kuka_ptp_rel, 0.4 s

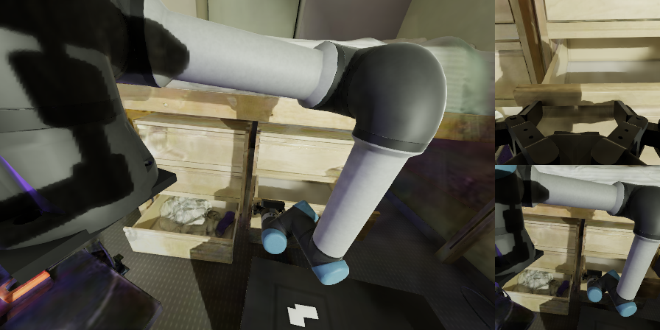R joints -234 5 87 -43 28 135, 528 -120 -712, 90 28 -35, 29 -96 -1, 85. Camera -62 -218 -172, 82 31 -48, 39 -92 7

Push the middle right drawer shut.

PTP_REL {A1 2.19, A2 -0.17, A3 -0.88, A4 -2.61, A5 0.68, A6 3.85}
